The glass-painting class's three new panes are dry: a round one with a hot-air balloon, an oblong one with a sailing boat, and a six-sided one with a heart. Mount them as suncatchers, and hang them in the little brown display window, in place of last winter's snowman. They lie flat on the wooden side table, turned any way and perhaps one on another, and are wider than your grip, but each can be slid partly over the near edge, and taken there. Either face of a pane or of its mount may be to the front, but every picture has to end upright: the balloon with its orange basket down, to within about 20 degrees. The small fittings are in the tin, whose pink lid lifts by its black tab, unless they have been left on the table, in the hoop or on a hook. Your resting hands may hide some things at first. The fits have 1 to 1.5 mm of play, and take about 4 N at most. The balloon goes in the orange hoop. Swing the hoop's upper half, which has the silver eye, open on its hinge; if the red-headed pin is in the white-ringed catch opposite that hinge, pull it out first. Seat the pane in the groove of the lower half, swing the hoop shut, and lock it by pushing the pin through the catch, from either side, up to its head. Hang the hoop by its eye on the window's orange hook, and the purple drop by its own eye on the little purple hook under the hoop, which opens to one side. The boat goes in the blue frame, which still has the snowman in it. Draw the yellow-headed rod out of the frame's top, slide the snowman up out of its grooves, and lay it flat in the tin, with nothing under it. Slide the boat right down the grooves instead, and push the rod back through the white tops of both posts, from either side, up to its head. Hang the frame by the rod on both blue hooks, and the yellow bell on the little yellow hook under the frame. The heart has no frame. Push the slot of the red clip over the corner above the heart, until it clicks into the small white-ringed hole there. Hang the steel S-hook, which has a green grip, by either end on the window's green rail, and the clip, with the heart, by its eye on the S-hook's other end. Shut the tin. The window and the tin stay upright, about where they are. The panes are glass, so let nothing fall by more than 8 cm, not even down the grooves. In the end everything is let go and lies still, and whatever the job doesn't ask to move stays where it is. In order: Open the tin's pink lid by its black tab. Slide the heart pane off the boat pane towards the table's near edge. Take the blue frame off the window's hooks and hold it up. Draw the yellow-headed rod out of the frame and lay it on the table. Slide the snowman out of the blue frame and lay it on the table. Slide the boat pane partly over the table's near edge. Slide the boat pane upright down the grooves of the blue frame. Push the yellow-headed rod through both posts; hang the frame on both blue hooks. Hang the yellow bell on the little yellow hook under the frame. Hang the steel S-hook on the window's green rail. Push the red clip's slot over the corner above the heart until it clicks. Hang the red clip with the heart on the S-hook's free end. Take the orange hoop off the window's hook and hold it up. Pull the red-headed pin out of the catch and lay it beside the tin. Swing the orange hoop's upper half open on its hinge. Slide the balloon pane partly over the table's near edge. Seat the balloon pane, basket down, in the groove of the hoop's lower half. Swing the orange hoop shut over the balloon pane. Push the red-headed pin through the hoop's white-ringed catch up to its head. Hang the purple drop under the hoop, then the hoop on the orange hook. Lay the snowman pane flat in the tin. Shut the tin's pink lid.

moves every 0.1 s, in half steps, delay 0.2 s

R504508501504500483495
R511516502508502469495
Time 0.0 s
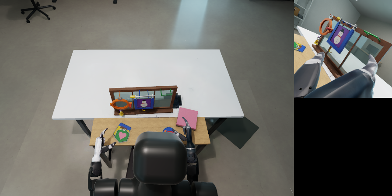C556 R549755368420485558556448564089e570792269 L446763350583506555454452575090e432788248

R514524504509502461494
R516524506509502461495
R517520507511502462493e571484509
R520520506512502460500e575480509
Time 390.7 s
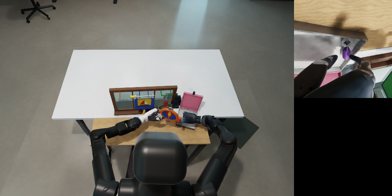C556 R568792398478585548403479492025e611728330 L530755381592499462538510592012e428744341

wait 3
R496504502
R492508504
R488512507
R491510503
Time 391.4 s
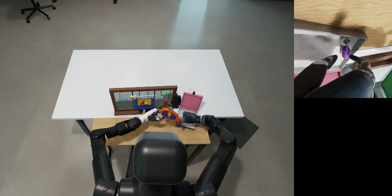C556 R568792398478584549403479492025e610728331 L530755381592499462538510592012e428744341

R493512503e484496513
R495514504e480496516
R491504511
R489506512
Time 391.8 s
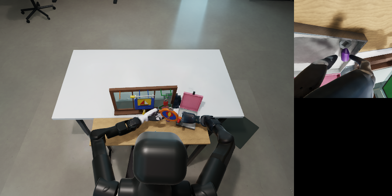C556 R567794399477585548403479492025e608729332 L530755381592499462538510592012e428744341

R493512507
R495514504
R496510499
R498508496
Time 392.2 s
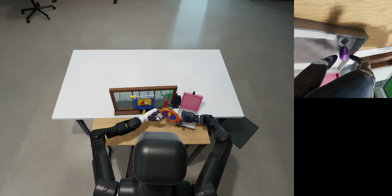C556 R566794402477584550403479492025e605730334 L530755381592499462538510592012e428744341

R501506496
R501506496
R501506496
R501506496
R501506496
R500500500
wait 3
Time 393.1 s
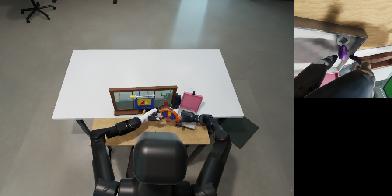C556 R565794402477584550403478491025e605730334 L530755381592499462538510592012e428744341

R503502499500500500496
R506502499
R506506499
R506510499
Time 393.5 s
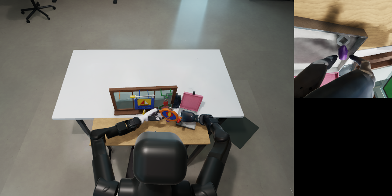C556 R565794402477584550403479491025e604730334 L530755381592499462538510592012e428744341

R503506499
hold
hold
R502496504
